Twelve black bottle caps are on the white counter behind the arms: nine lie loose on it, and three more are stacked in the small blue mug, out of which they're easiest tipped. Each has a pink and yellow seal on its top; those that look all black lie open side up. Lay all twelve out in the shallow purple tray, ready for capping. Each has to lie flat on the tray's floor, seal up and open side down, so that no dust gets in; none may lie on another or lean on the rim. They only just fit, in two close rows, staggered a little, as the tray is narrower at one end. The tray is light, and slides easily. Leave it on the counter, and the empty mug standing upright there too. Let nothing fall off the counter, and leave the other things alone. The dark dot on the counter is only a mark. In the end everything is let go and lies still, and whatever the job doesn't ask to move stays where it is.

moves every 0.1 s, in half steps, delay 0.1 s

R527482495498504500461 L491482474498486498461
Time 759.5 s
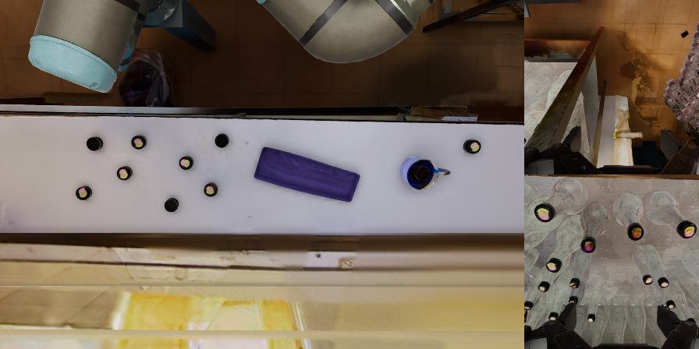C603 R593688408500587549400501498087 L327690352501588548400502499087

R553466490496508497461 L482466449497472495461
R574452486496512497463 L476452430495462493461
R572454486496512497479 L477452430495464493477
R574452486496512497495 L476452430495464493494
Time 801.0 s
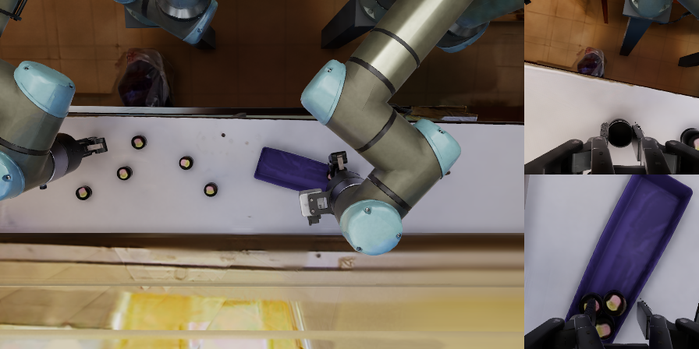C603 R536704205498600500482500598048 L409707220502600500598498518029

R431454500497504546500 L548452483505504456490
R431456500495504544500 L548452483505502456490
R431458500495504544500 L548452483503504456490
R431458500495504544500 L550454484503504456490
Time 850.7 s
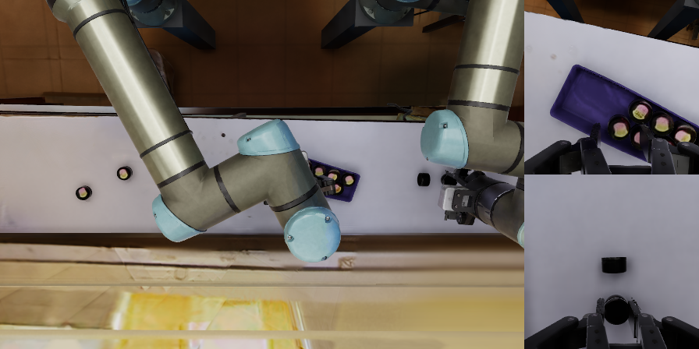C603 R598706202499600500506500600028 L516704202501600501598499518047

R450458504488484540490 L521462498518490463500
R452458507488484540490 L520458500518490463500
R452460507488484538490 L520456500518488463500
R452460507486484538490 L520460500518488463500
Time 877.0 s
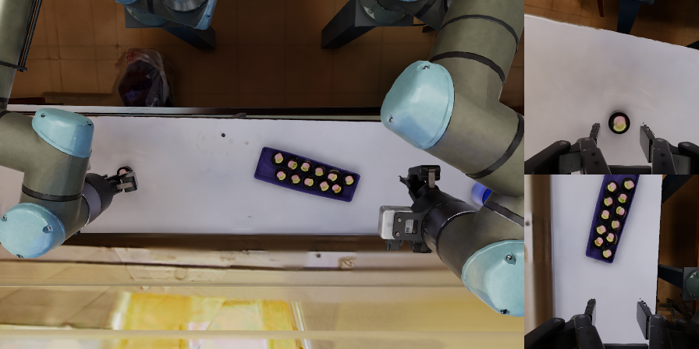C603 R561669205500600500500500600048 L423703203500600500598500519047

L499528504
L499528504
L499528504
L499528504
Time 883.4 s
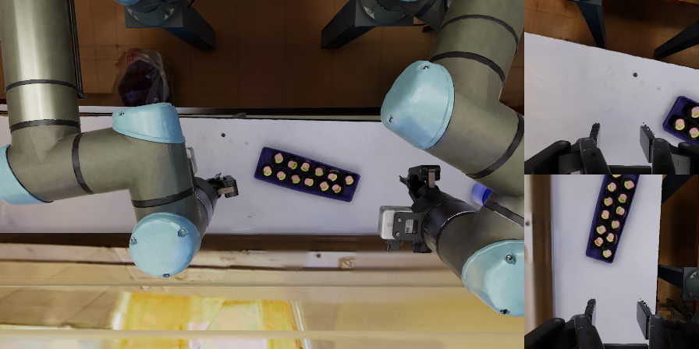C603 R561669205500600500500500600048 L472685206500600500598500519047

hold
hold
hold
hold
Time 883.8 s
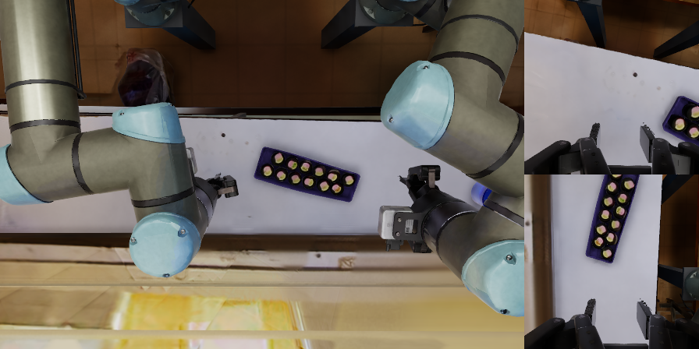C603 R561669205500600500500500600048 L472685206500600500598500519047

done
